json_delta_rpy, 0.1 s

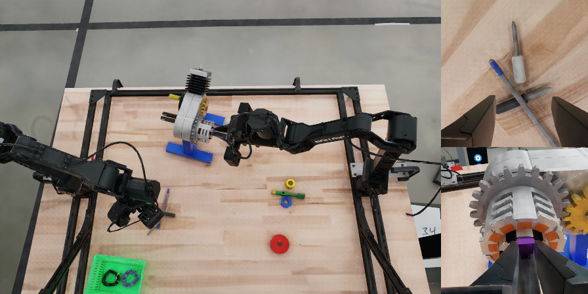R 134 16 171, 27 89 -36, 96 -29 2, 11. L -86 231 71, -22 -23 -95, 64 70 -32, 39. Camera -276 -16 1053, 38 2 -92, 0 -100 -3

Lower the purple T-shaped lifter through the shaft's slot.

{"right": {"grip": 0.33}}
